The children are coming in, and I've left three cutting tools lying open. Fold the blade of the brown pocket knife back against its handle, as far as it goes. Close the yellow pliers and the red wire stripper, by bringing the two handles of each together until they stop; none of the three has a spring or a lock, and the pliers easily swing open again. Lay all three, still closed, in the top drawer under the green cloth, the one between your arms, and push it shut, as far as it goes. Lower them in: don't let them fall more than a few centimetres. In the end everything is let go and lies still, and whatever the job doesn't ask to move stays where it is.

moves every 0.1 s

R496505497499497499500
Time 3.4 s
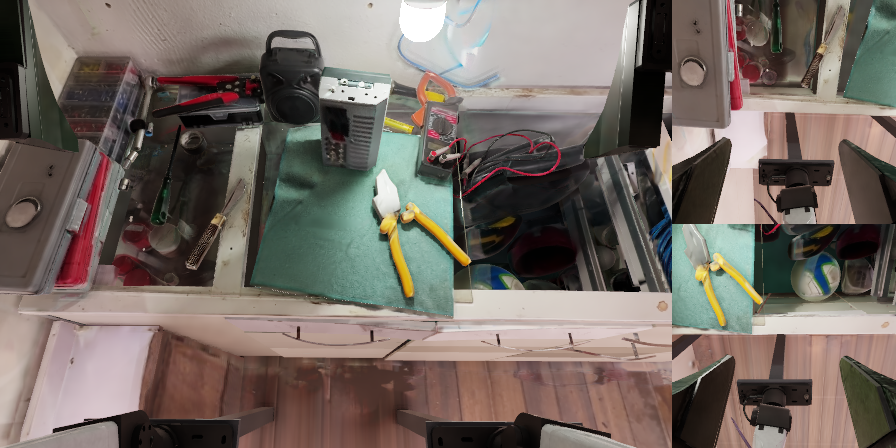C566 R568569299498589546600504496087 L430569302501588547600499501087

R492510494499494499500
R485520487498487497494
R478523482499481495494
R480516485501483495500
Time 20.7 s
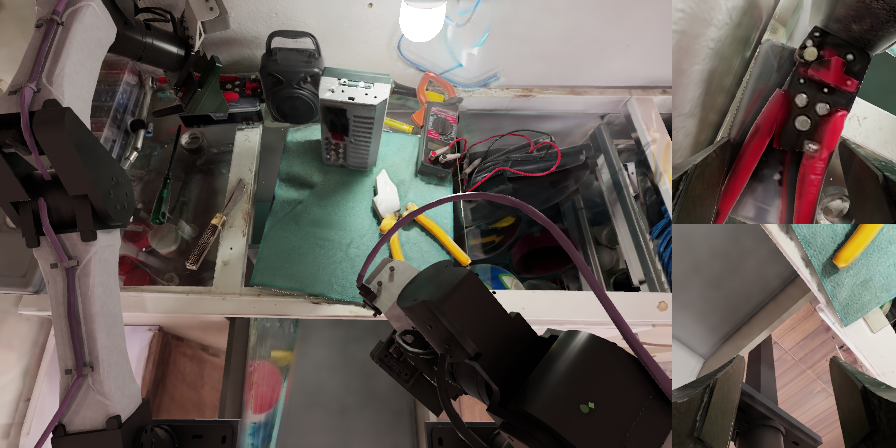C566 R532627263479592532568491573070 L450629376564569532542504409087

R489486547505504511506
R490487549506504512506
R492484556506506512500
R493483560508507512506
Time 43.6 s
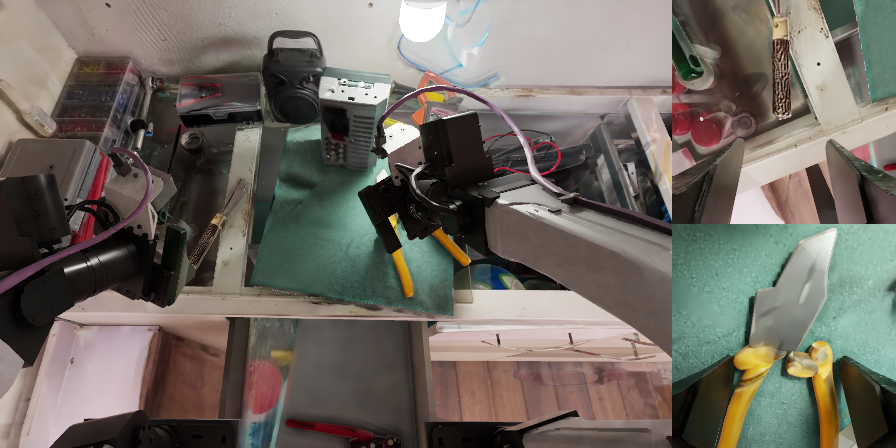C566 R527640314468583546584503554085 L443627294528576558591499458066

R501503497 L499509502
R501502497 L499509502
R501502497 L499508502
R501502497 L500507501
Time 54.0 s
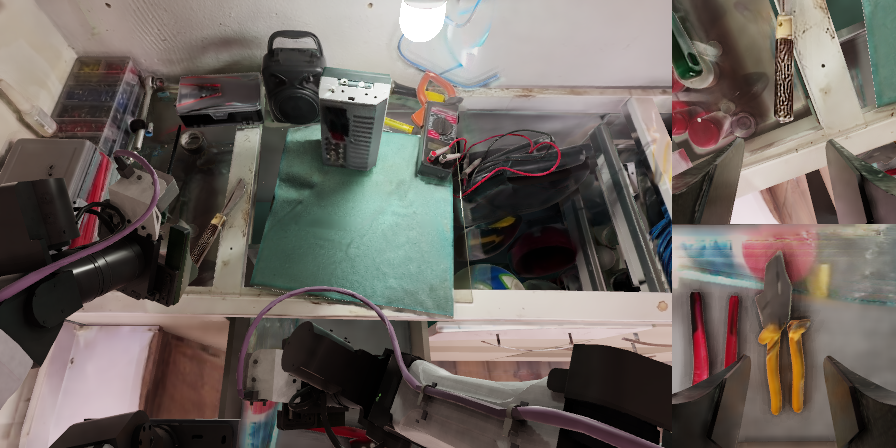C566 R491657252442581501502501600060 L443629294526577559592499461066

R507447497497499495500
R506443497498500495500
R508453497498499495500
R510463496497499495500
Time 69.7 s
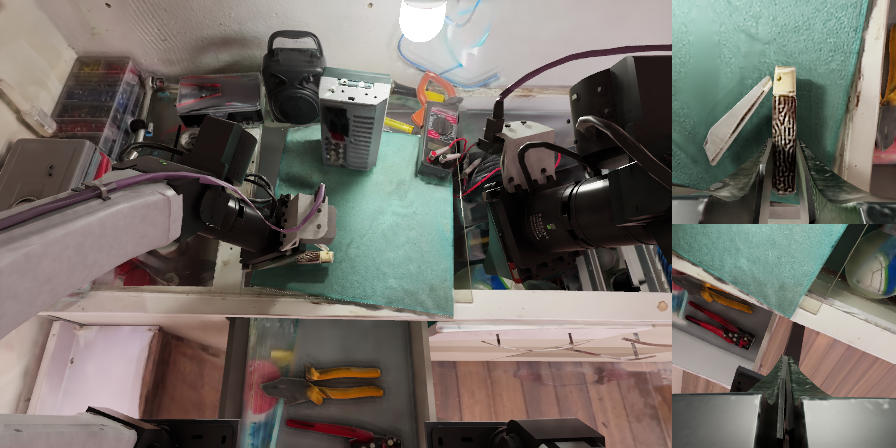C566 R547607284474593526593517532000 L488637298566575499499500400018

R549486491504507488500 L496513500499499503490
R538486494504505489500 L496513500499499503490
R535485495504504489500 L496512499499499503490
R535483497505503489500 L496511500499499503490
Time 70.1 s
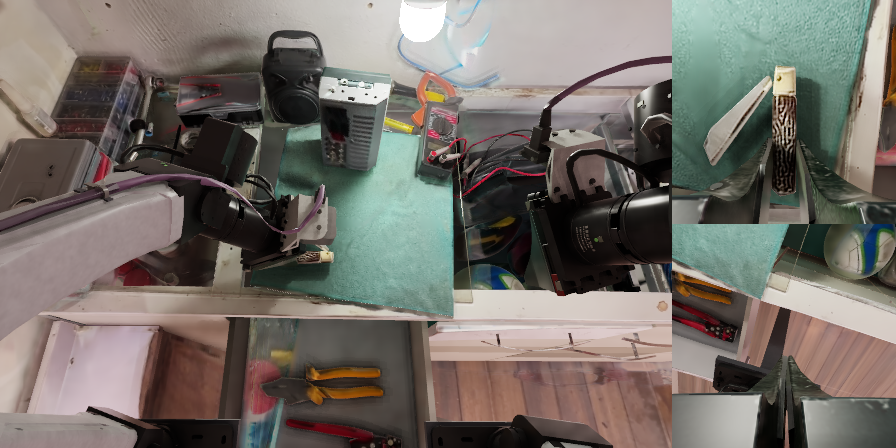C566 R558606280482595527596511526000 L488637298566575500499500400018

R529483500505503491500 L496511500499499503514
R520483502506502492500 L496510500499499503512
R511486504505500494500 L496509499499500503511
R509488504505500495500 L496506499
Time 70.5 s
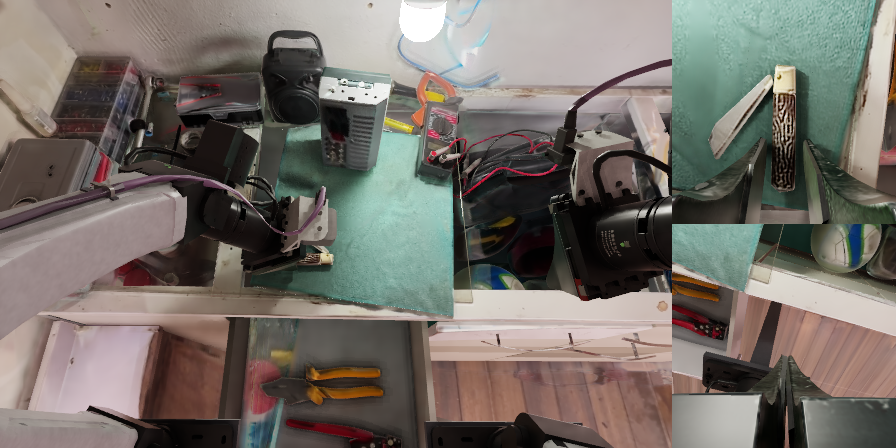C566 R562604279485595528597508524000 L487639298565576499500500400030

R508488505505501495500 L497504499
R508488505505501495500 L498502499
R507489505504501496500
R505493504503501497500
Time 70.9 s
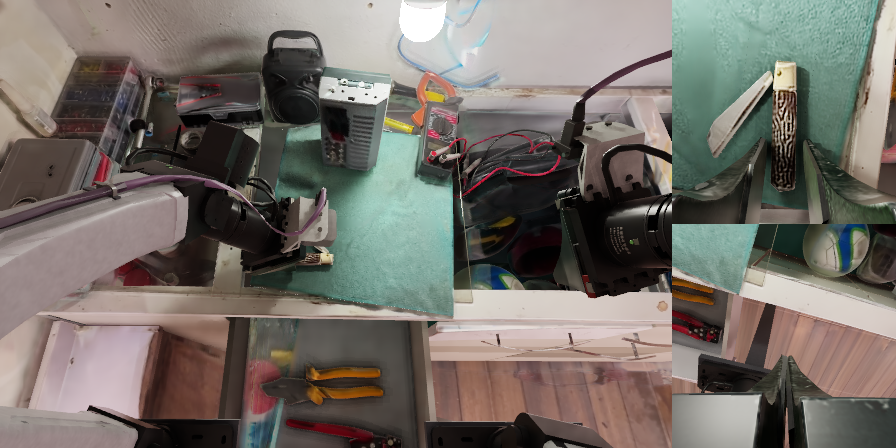C566 R564602280488594532597504525000 L487640298564577500500499400030

R503498502 L500496499
L500491499
L500483499499501501500
L501474501500501502500
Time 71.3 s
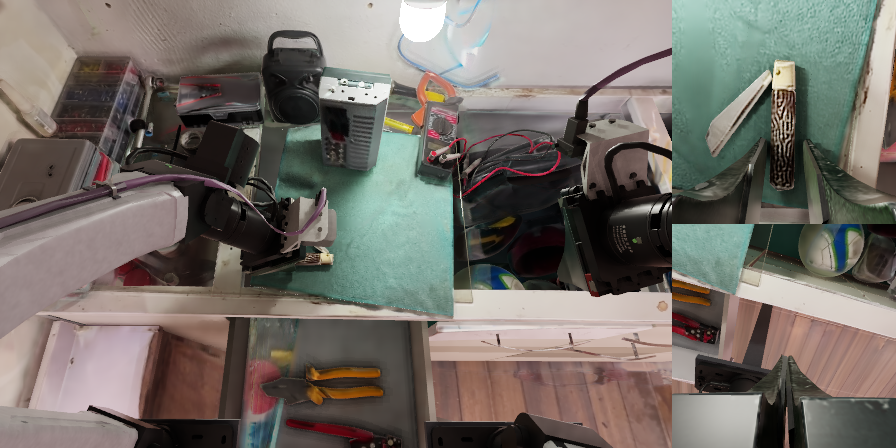C566 R564601281490594532597503524000 L487639298564577499500499400030

L501474502
L502475503501504506522
L501476503501506510522
L502476506502509514533
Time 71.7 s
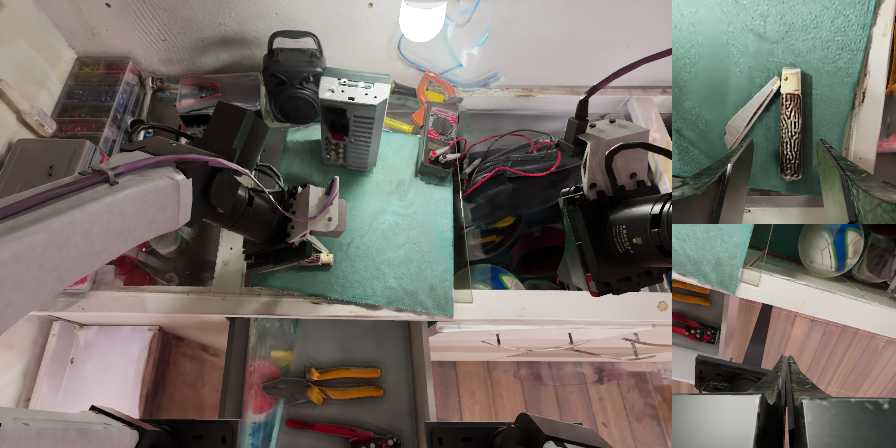C566 R564601280490594532597502524000 L489634301559580498496501400055

L500481505501509517521
L496491499499507515512
L492500496497506514512
L491503496498505513512
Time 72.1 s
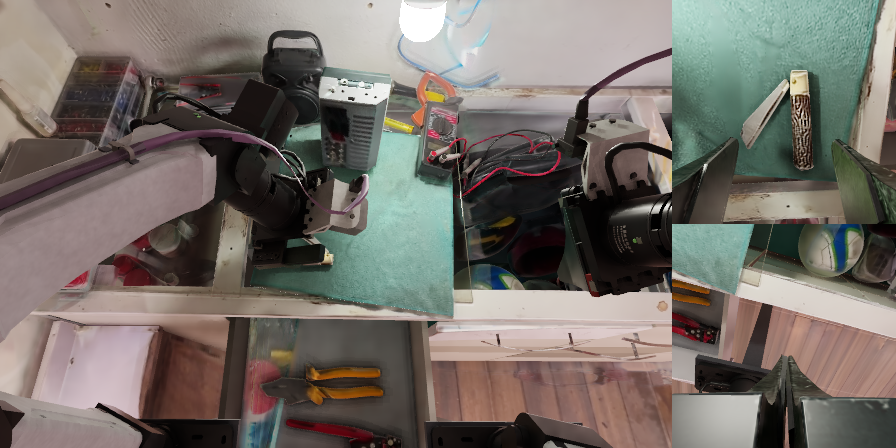C566 R564601280490594532597502524000 L490632302548587496489501401079

L494501499499504510508
L496501499500504506500
L496500500500502504500
L497502500499502502500
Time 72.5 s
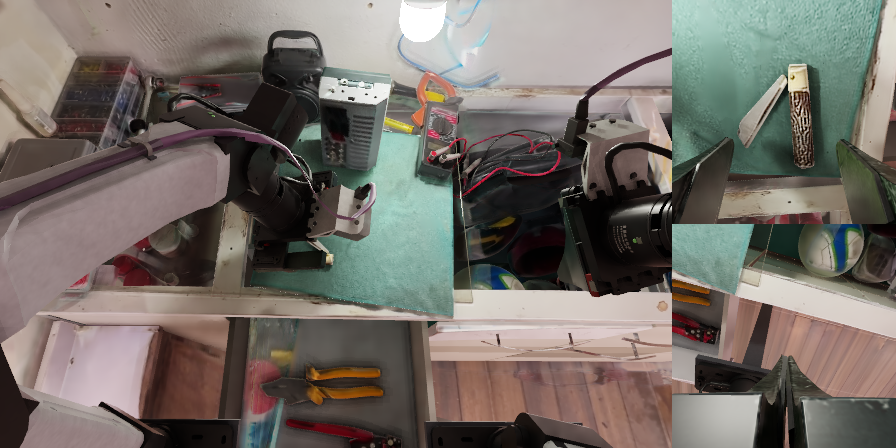C566 R564601280490594532597502524000 L489634302543590495487500401083

L498502500
hold
L499498500
L499497500
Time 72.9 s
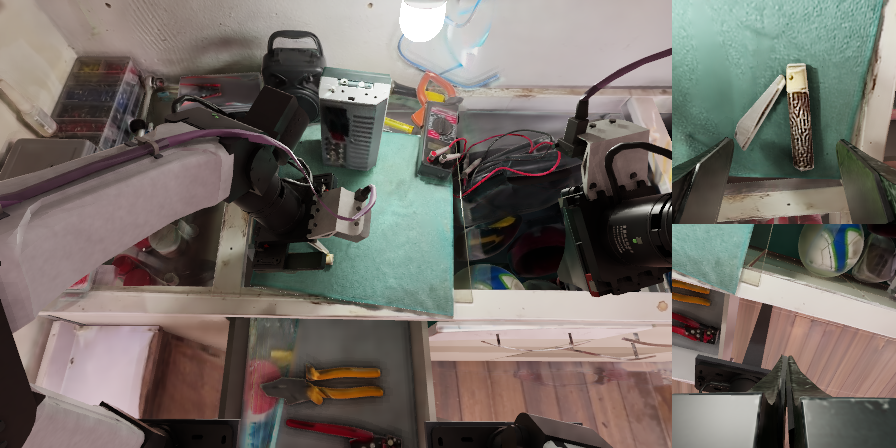C566 R564601280490594532597502524000 L489635302543590493487499401083

L499497500
L499497500
L499497500
L499497500
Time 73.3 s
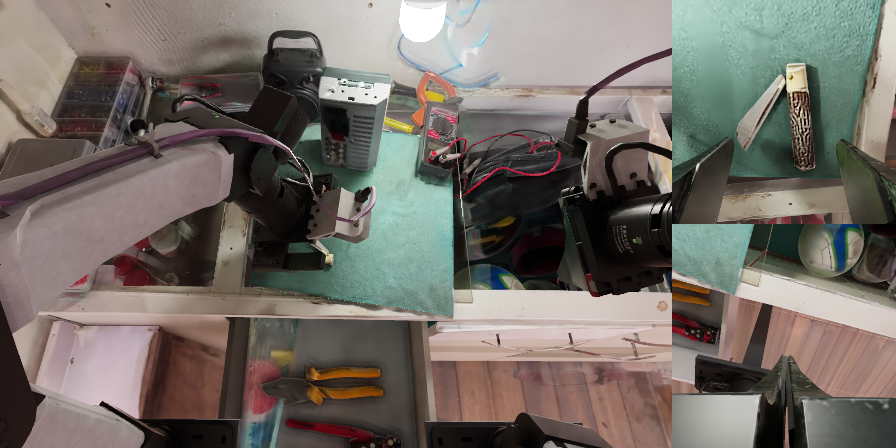C566 R564601280490594532597502524000 L489635302543590493486500401083

L499497500
hold
hold
hold
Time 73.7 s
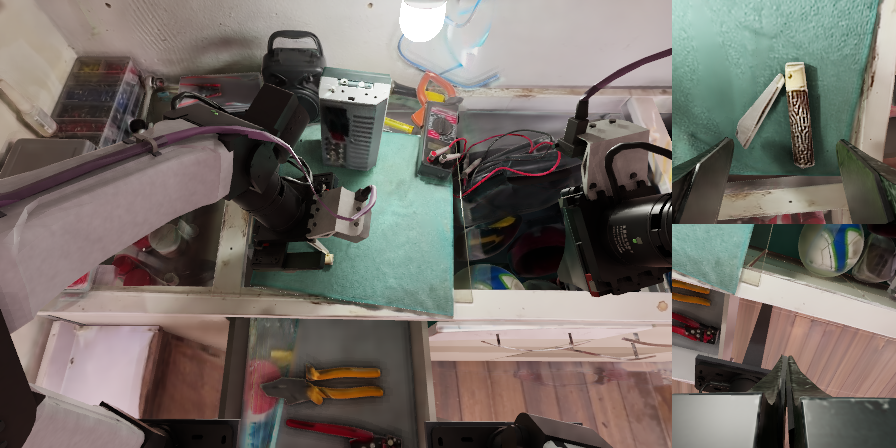C566 R564601280490594532597503524000 L489634302542590493485499401083

hold
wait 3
L502501502501501501500
L503502503501503501500
L504508505500505500500
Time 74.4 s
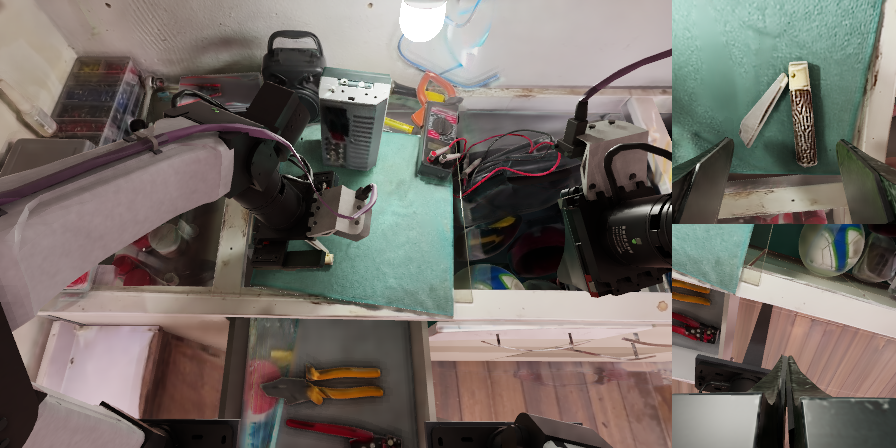C566 R564602280490594532597503524000 L489634303542591493484500401083

L504513505500506500500
L503512503499505500500
L503511502500504500500
L503508503501502499500
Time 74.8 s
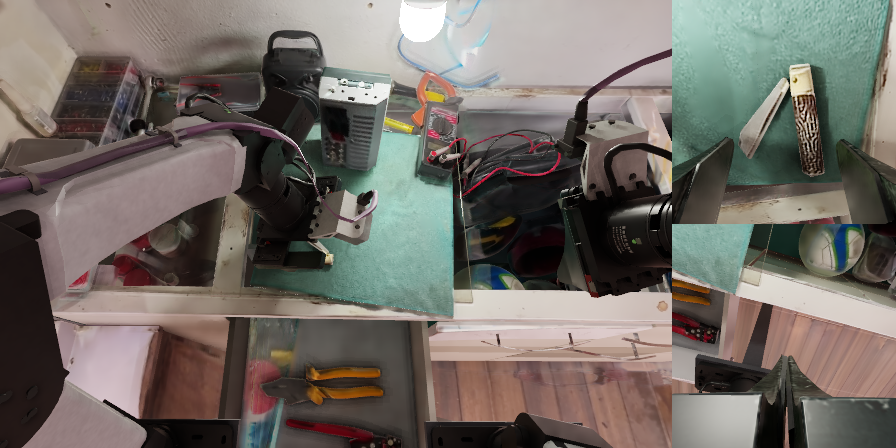C566 R564602280490594532597503524000 L489638303540591490480497402083

L503509503
L504511503
L504511503
L503512503
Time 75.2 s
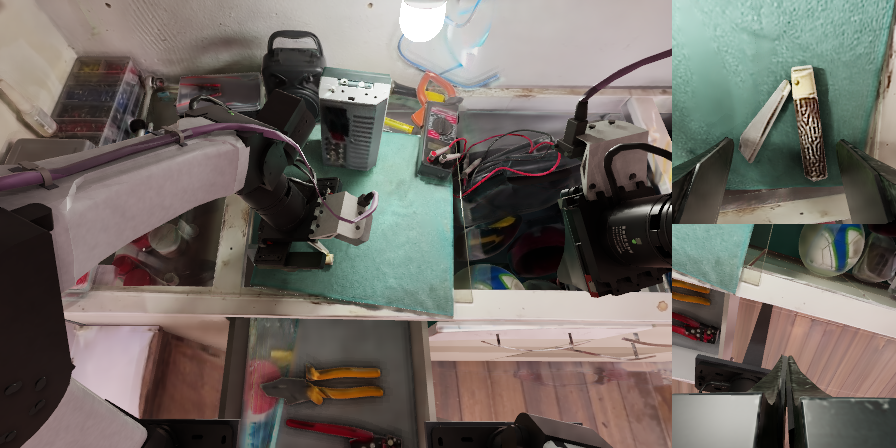C566 R564602280490594532597503524000 L489639304540591489480497402083

L503513502
L502513501
L502511500
L502509499
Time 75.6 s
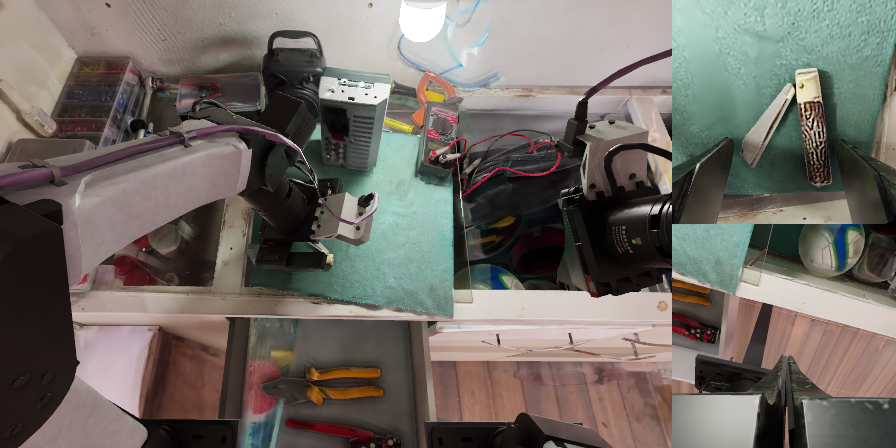C566 R564602280490594532597503524000 L489640304540591490480498402083

L502508499
L501508499
L501507499
L502506499
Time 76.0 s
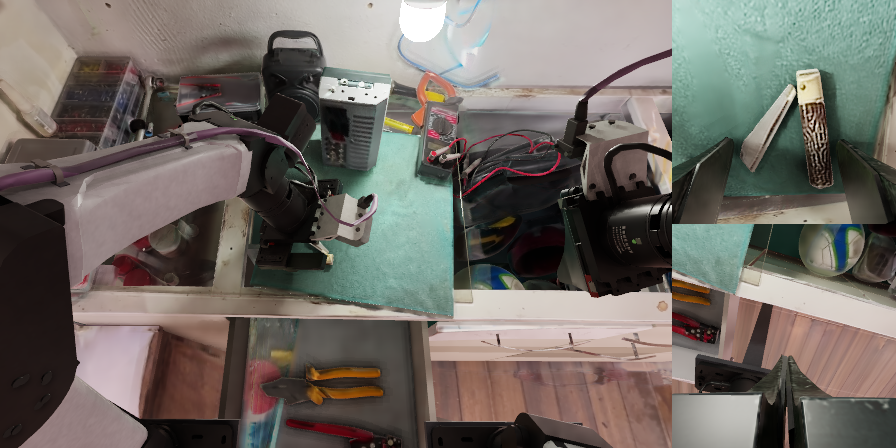C566 R564602280490594532597503524000 L489641304540591490480498402083

L501505498
L501505498
L501505498
L501505498
L501505498
L501505498
L501505498
L501505498
L501505498
L501504498
L501503498
L501503498500501499460
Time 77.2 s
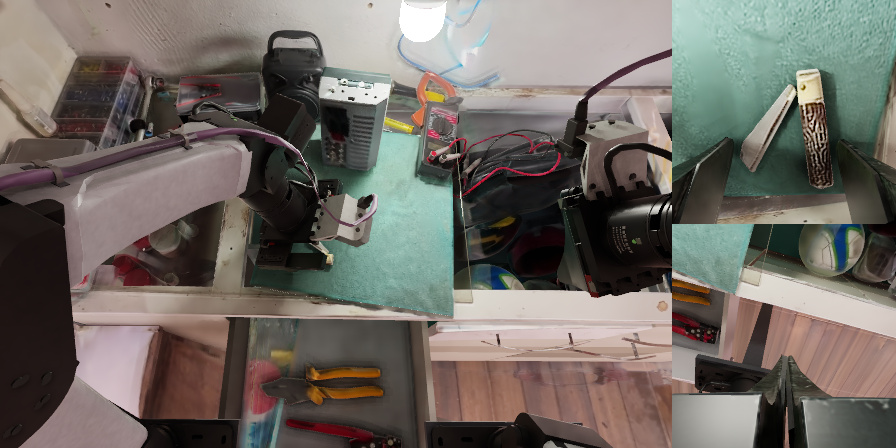C566 R564602280490594532597503524000 L490641305541591491480499402076

L501503498500501499460
L500503495499501500460
L499503496499500500460
L499503496499500500462
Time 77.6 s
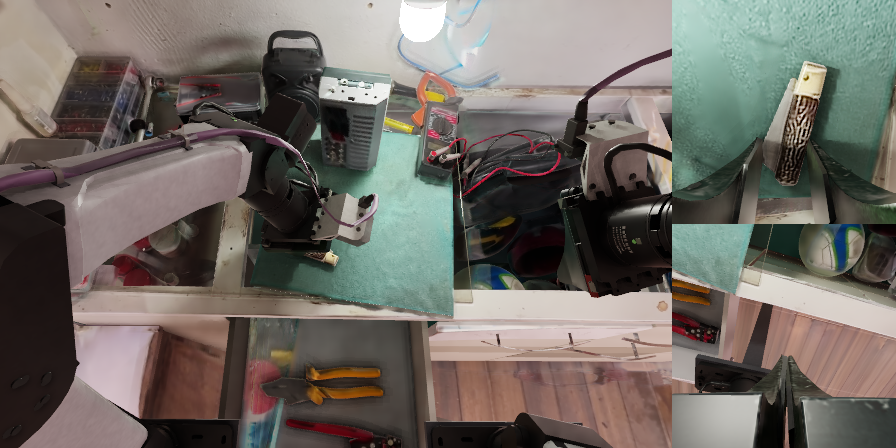C566 R564602280490594532597503524000 L490641305542591491479500402035

L498503497499500501465
L498503496499500501465
L498503496499500501465
L498499497
L498496497
L496483497
L494471498
L493465498
L495460500
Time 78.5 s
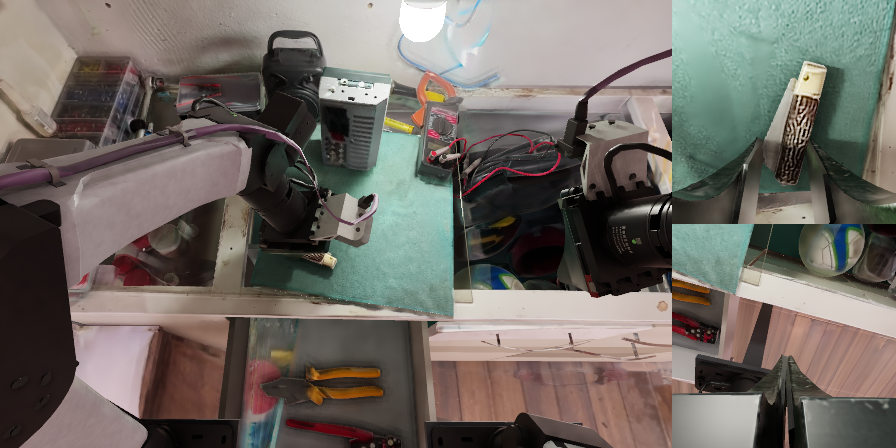C566 R564602280490594532597503524000 L489639303540591488478497402035

L497464502
L497469502
L497475501
L497477502
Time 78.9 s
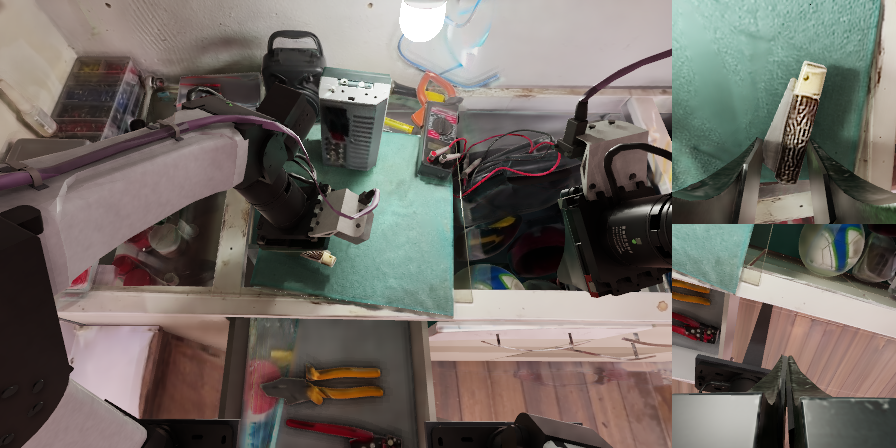C566 R564602280490594532597503524000 L489637303540591487478496403035

L498477504503499499490
L498477504503499498490
L499480505503499498490
L498487503
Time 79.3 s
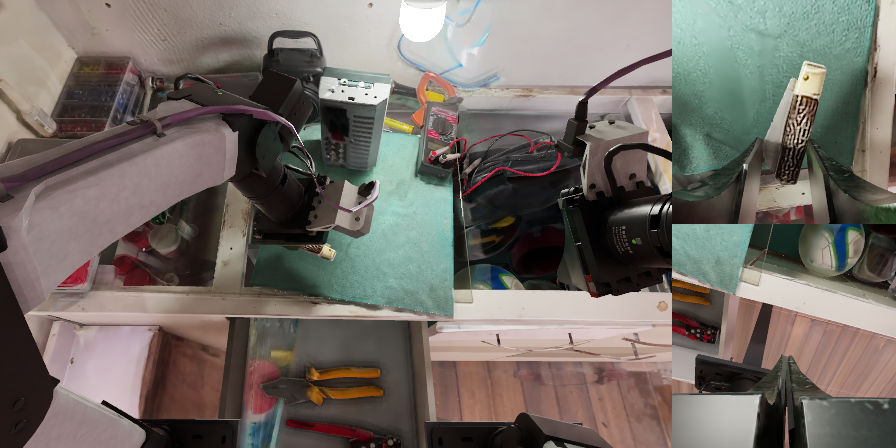C566 R564602280490594532597503524000 L489631304541591490478499402035

L498496500
L499501499
L500502499
hold
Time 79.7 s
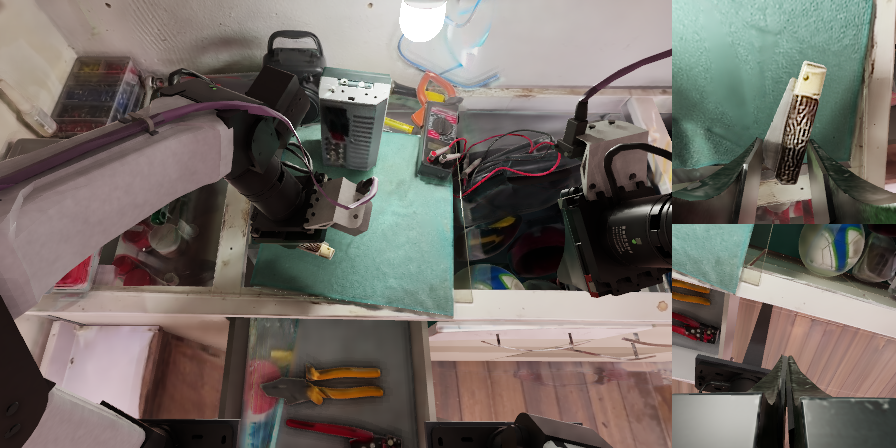C566 R564602280490594532597503524000 L489630304541591490479499402035

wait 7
L502498494502499499490
L504494488504498499490
L508495474508497498490
L512494466511495498490
L513496471512494498490
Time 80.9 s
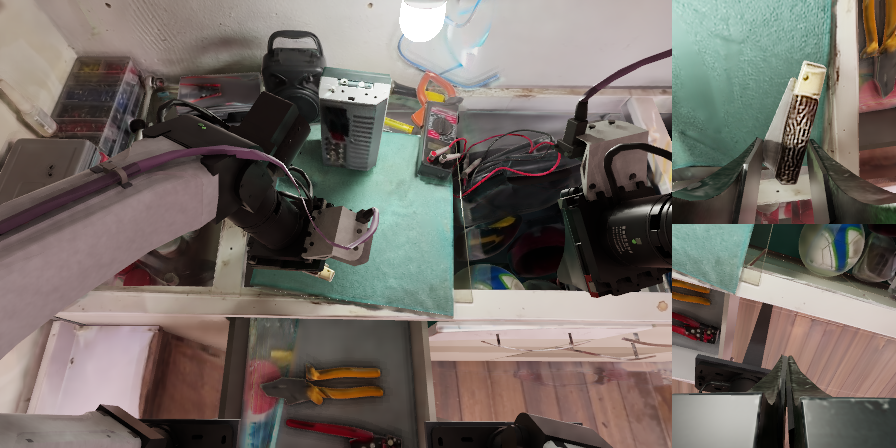C566 R564602280490594532597503524000 L489629293542591493478503402035

L513502475513492498490
L513508478514490498490
L512511476514489498490
L515511476515489497490
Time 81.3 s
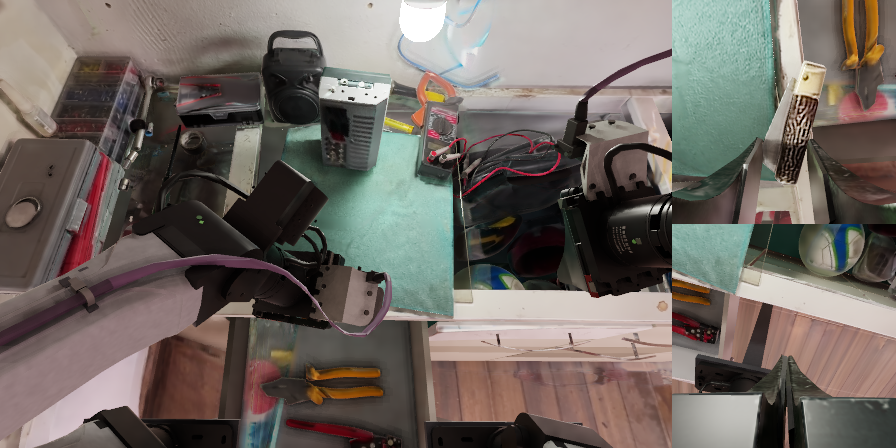C566 R564602280490594532597503524000 L491632280541591502481511402035

L517511479516488496490
L516511481516487496490
L517512482517486495490
L517513483518485494490
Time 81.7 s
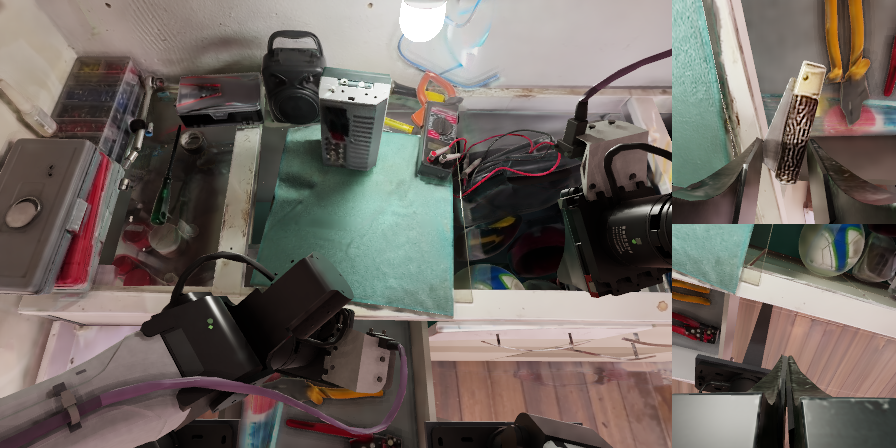C566 R564602280490594532597503524000 L494638267540591513483521404035

L516511488517486494490
L517514491516485493490
L519517493517484491490
L516515497515485491490
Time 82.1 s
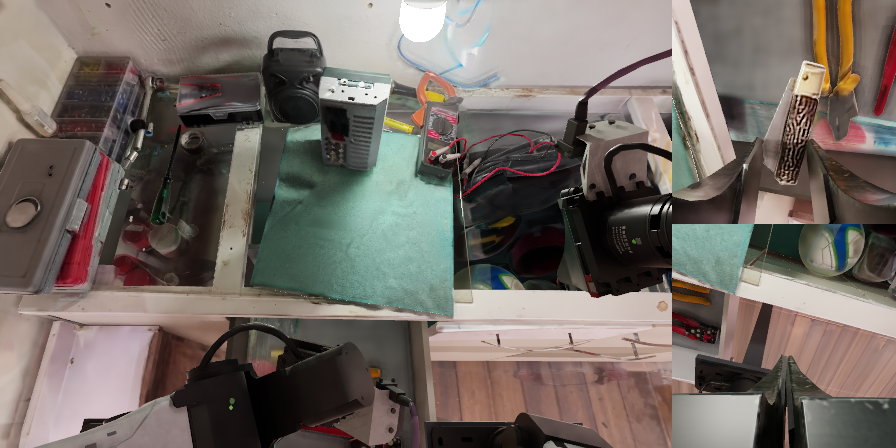C566 R564602280490594532597503524000 L496645258539589524485531406035

L514523505512487492490
L514527515511487491490
L514534522509490491490
L514535525508493491490
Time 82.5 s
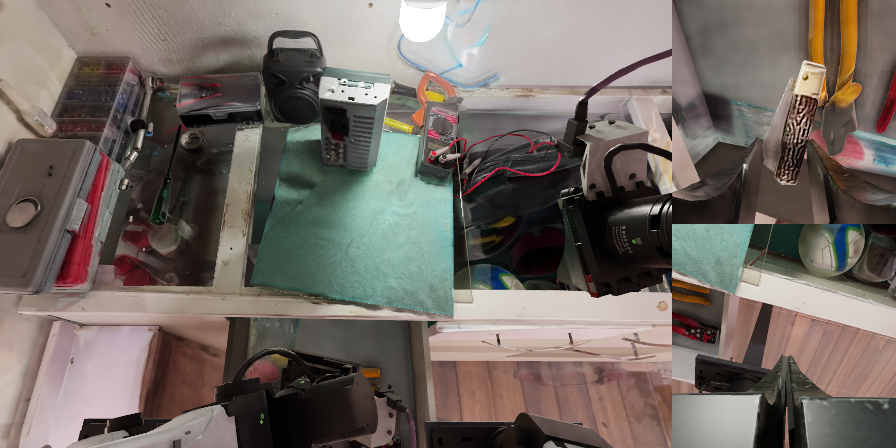C566 R564602280490594532597503524000 L495657259535589530491535407035

L518518523507494489490
L521516526508496488490
L521520526507498488490
L514518521506499491490
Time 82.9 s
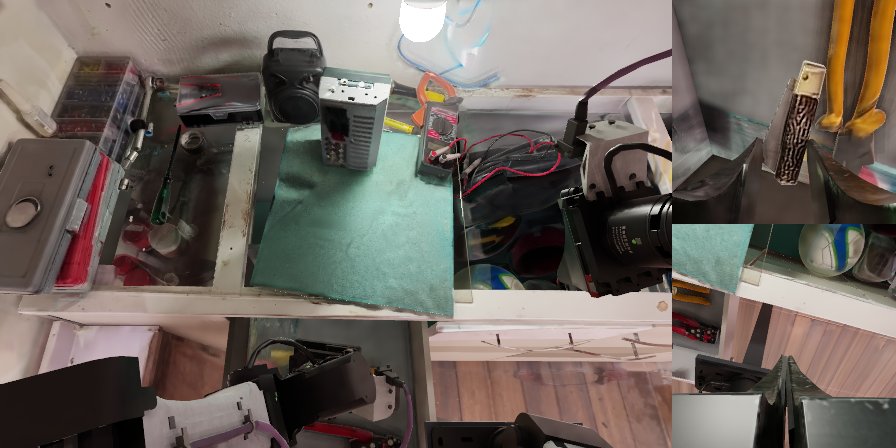C566 R564602280490594532597503524000 L496667265535587534497537407035

L511522520506500493490
L516522522506501491490
L515519520506501492490
L516516520506501492490
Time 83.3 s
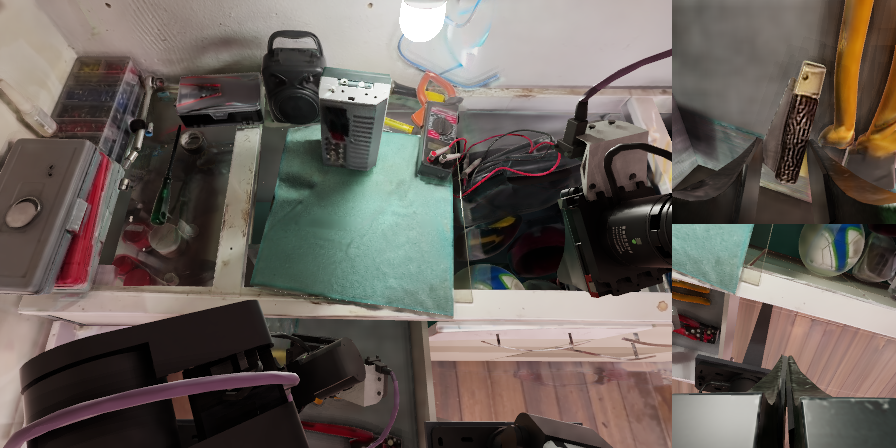C566 R564602280490594532597503524000 L494676268533588533496536407035

L523512522507502489490
L522513522506501490490
L516513519506500492490
L515506516506501493490
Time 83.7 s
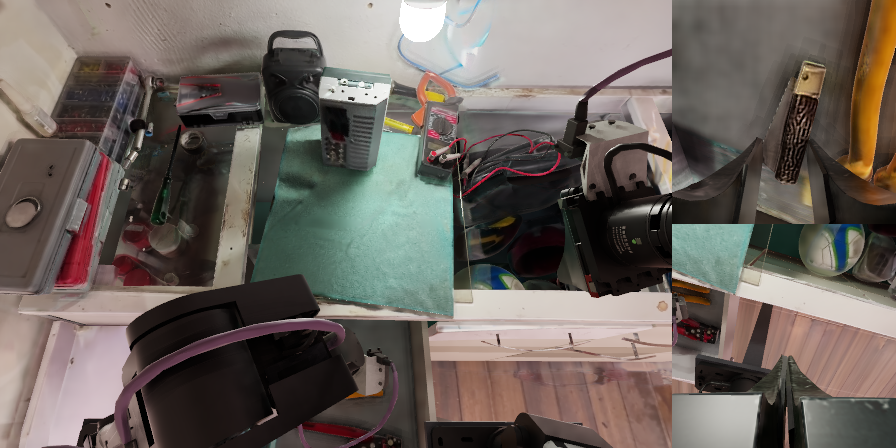C566 R564602280490594532597503524000 L496682272537587534497537407035

L515503514506501493490
L511500510505500494490
L507500507504500496490
L505499506503500497515
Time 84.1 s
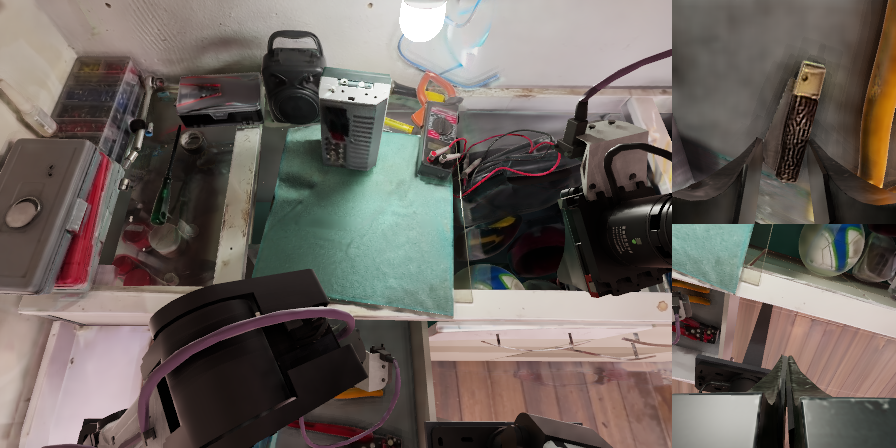C566 R564602280490594532597503524000 L498683273539585535497539408035

L505499506503500497515
L504499505503499497514
L503500503502499497500
L502501502
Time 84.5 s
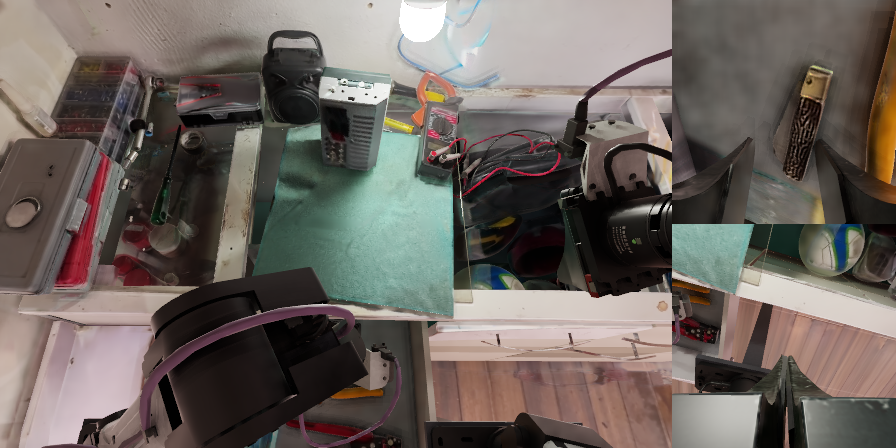C566 R564602280490594532597503524000 L500682275541583536498541409049

hold
hold
L497497497
L497493495
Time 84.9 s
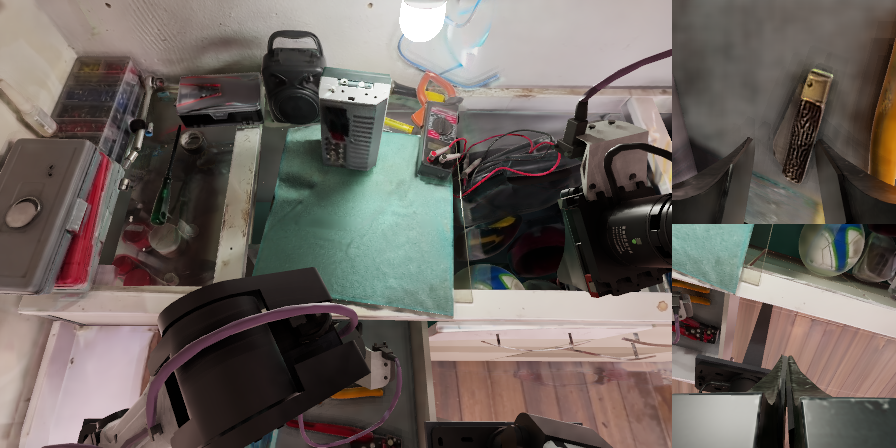C566 R564602280490594532597503524000 L500682275543582537499542409049

L496480489
L496467483
L498455479
L495454477500498502500
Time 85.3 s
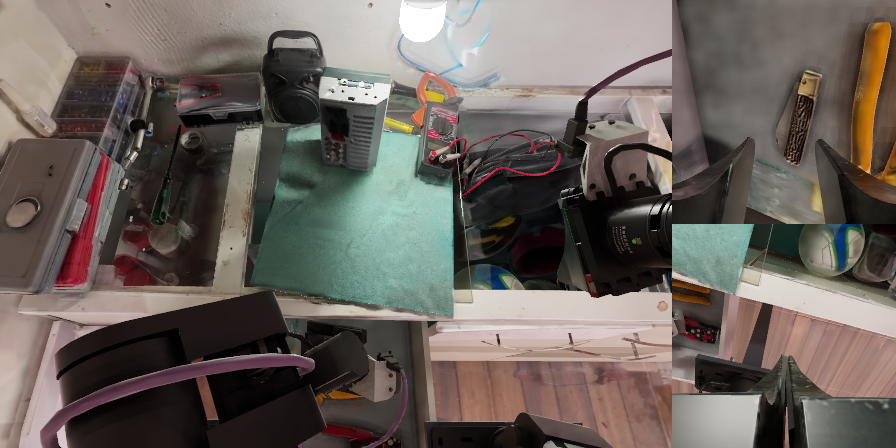C566 R564602280490594532597503524000 L503671271548580536498542409049

L488458475499496505500
L479463472498495508500
L474470467498494510500
L472474463498494512500
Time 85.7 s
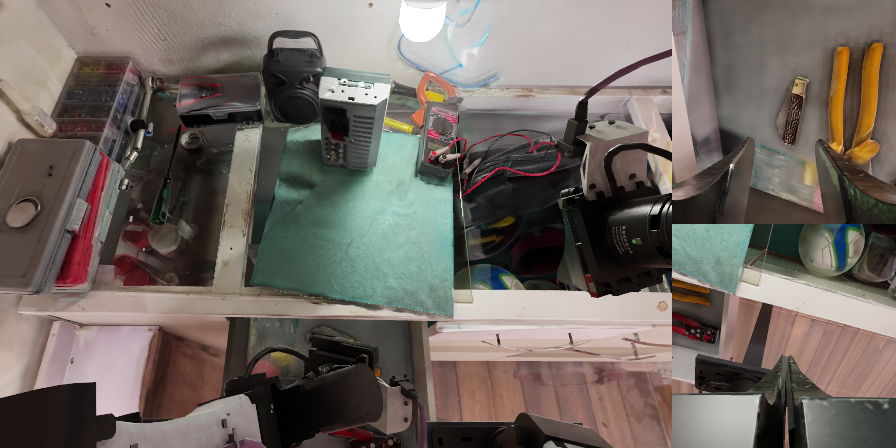C566 R564602280490594532597503524000 L506657262550579535497542409049

L472480461498493513491
L475480463499492512491
L479484474500491510494
L479485474501490509491
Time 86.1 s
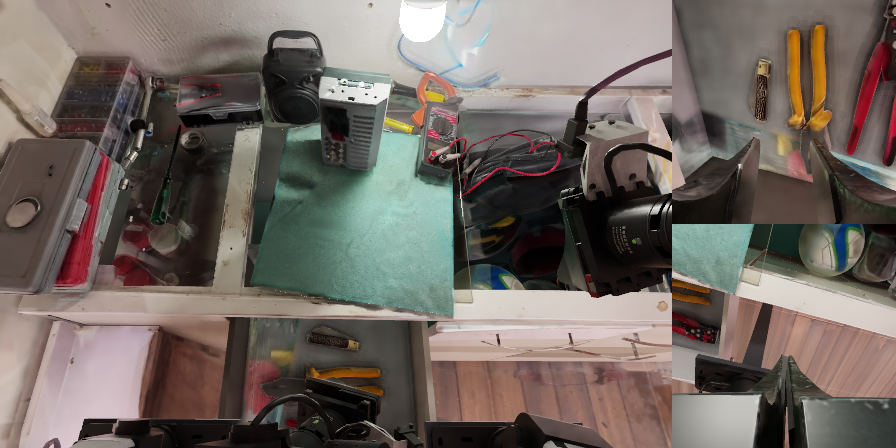C566 R564602280490594532597503524000 L503653248543584532493538408039

L480484471501490508491
L484482470501491507495
L486481469501491506491
L485483469502490506491
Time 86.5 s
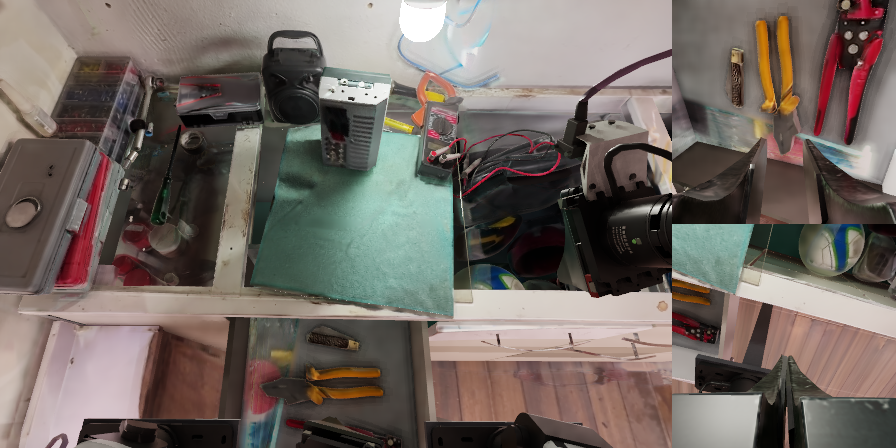C566 R564602280490594532597503524000 L502649236539587530494535407026

L483485468503490507494
L480490467503491508490
L480492469504490508491
L481492468504491508495
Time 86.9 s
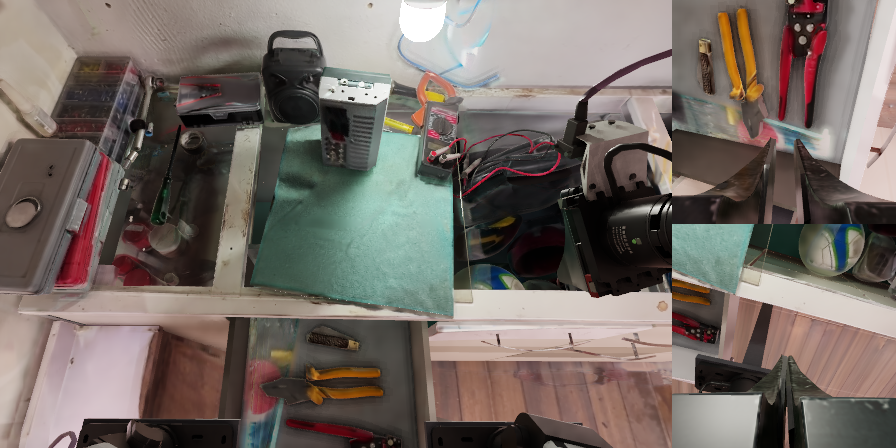C566 R564602280490594532597503524000 L501647221533590529494533406014

L483492481504491506500
L484494481504492506493
L483496478504493507493
L484498469504494508500
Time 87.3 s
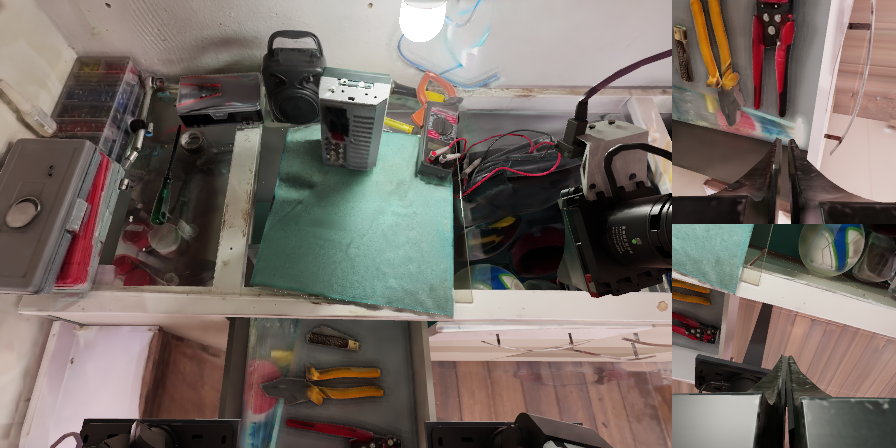C566 R564602280490594532597503524000 L500648210529591530497532405005

L485497476504495506500
L484502479504494506495
L483507479504494506495
L483512473504495507500
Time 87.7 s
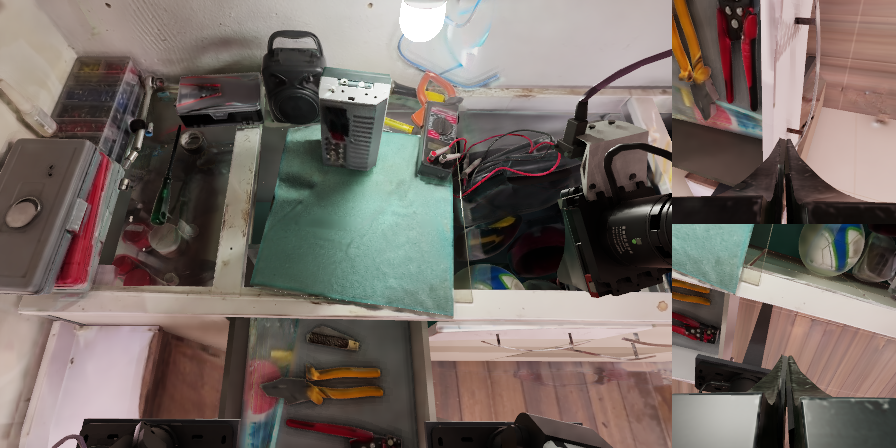C566 R564602280490594532597503524000 L500651199525592530498531405000

L484507481504496506500
L486514489504496504500
L487522495504497503500
L488529495505497503500
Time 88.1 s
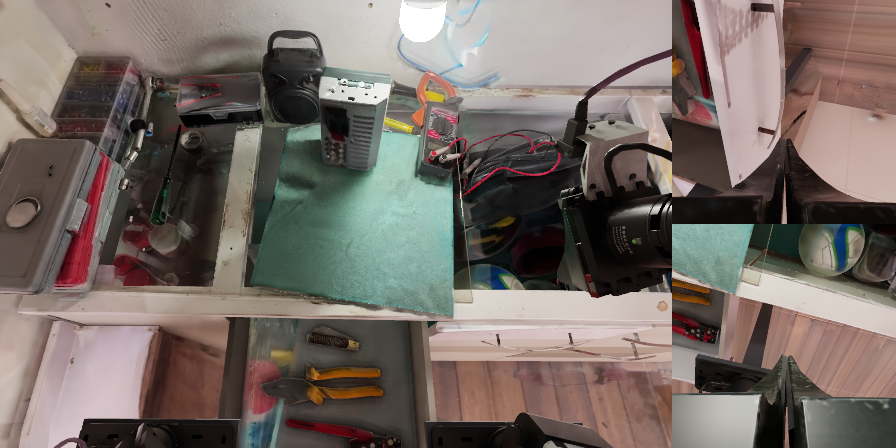C566 R564602280490594532597503524000 L497658194521592532498533406000

L492530495503498501500
L496524497
L500518499
L499515502
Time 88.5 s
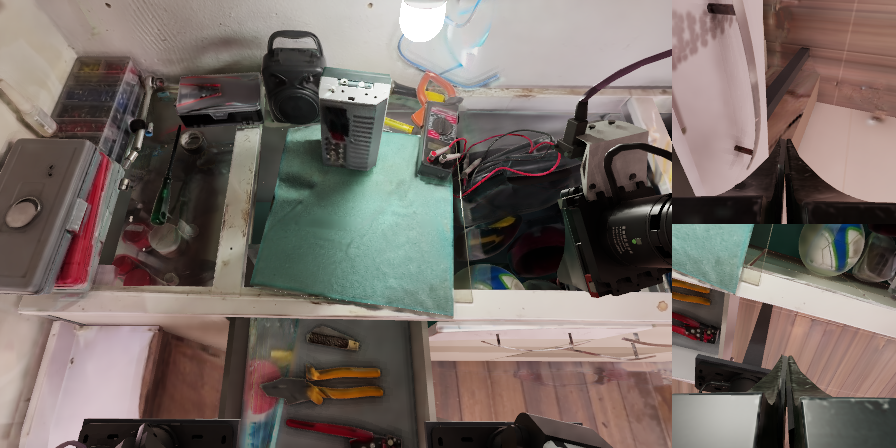C566 R564602280490594532597503524000 L497667191521593531499532405000

L495514505
L493511507503499501500
L492509508503499501500
L492507508503499502500
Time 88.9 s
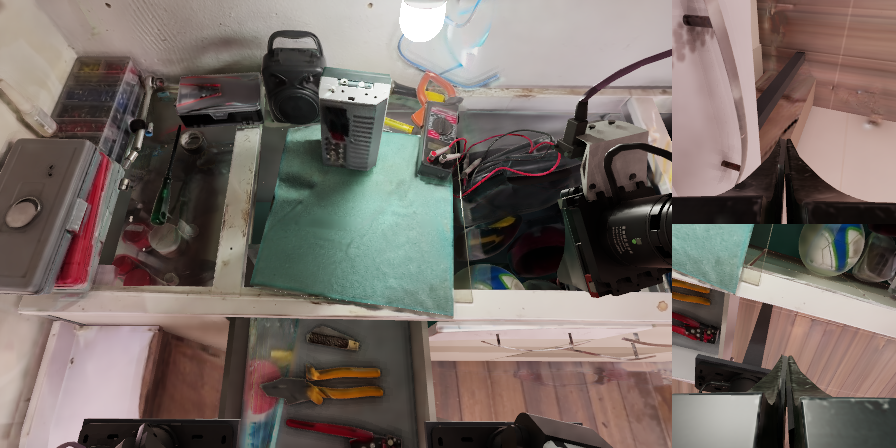C566 R564602280490594532597503524000 L497671191522593530499531405000

L491508509504500502500
L490508510504500502500
L490507510504500502500
L491503510504500502500
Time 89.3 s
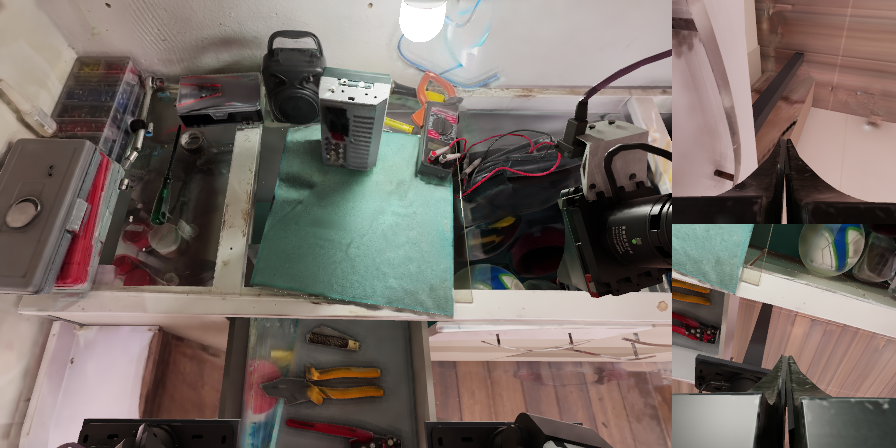C566 R564602280490594532597503524000 L497674191522593530499531405000

L491501509504500502500
L491500510504500502500
L490499510505500502500
L490499511505500503500
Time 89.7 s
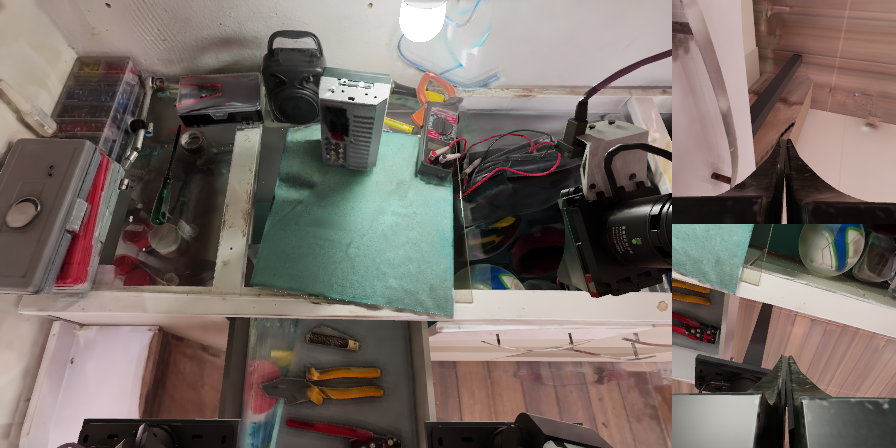C566 R564602280490594532597503524000 L498674190523593529499530405000

L490499511505500503500
L491499511505499503500
L491499510505499503500
L493498509504499502500
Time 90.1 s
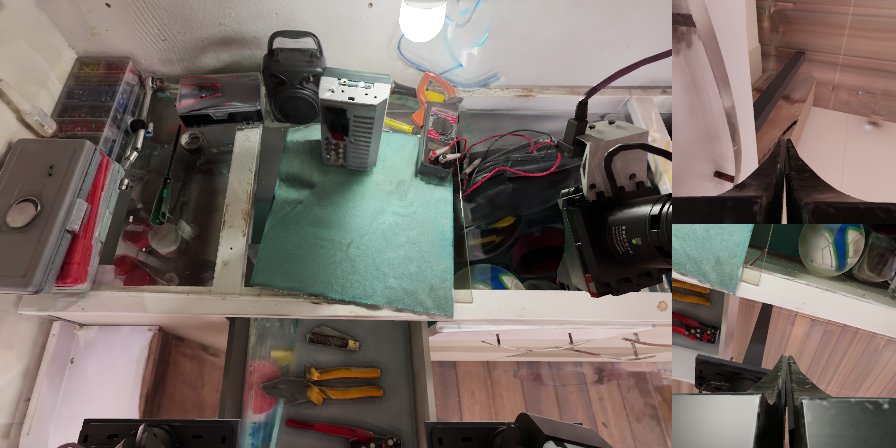C566 R564602280490594532597503524000 L496674192521593531499532405000

L495498507503500501500
L497498505
L500498502
L502498500
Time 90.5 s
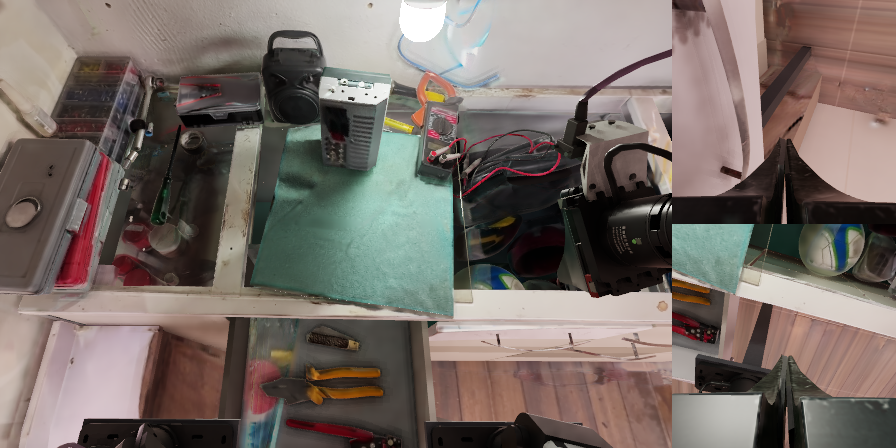C566 R564602280490594532597503524000 L495674194520592533499534406000

L503498499
L502498499
L502498499
L502498498
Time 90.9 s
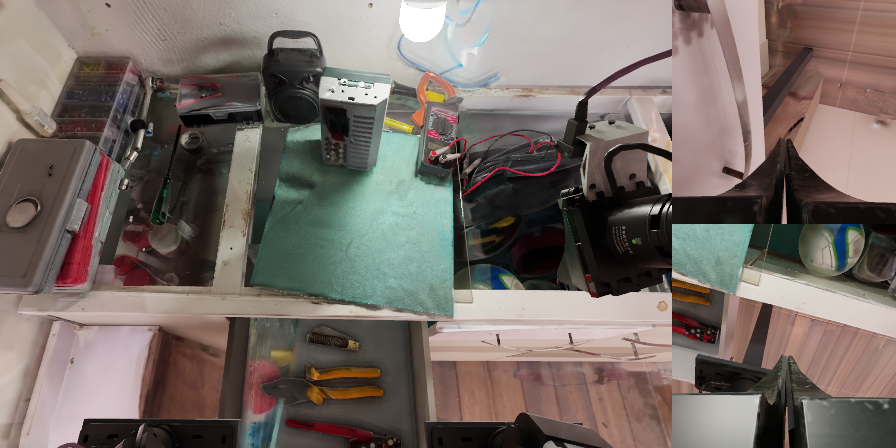C566 R564602280490594532597503524000 L495674194520592534499535406000

L502498498
L502499498
L501499498
L501499498
L501499503
L501499508
L502499521
L505498529
L511497535497500497500
